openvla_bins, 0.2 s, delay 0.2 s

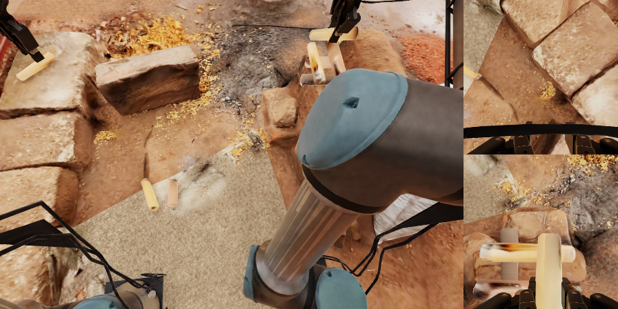R 292 -347 635, -4 46 89, -3 -89 45, 30. L -516 -261 568, -5 46 89, -85 -49 21, 42. Camera 841, 5 -46 -89

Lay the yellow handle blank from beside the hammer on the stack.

128 132 134 128 128 128 0 128 128 128 128 128 128 123
